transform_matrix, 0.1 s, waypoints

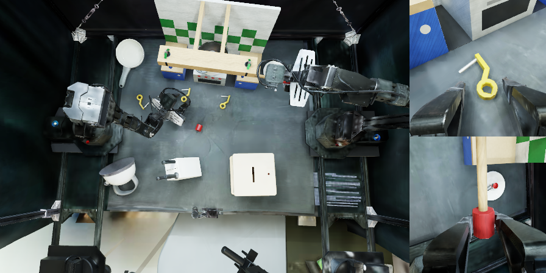R 118 -222 278, 36 18 -91, 93 -12 35, 23. L 139 130 15, 72 -54 -44, -60 -80 0, 42. Camera -200 22 1029, 18 1 -98, 2 -100 -1
right matrix: 0.048 0.930 0.365 0.118 0.977 -0.120 0.177 -0.222 0.208 0.348 -0.914 0.278; gripper: 0.023
left matrix: 0.350 -0.596 0.723 0.139 -0.260 -0.803 -0.537 0.130 0.900 0.000 -0.436 0.015; gripper: 0.042

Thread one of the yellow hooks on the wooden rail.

right matrix: 0.040 0.929 0.367 0.116 0.974 -0.118 0.192 -0.221 0.221 0.350 -0.910 0.283; gripper: 0.000
left matrix: 0.339 -0.597 0.727 0.141 -0.256 -0.802 -0.540 0.124 0.905 -0.003 -0.425 0.012
